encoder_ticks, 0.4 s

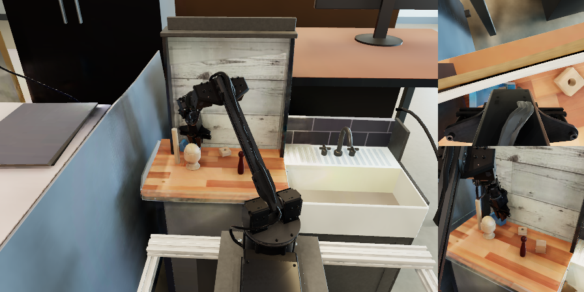R joints 28 56 -31 -13 52 48, 445 200 37, 28 -7 -96, -23 -97 1, 12. Camera -417 47 569, 84 8 -53, 9 -100 0
2367,2682,1701,1900,2638,2599,12

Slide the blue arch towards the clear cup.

2361,2654,1746,1898,2620,2600,5
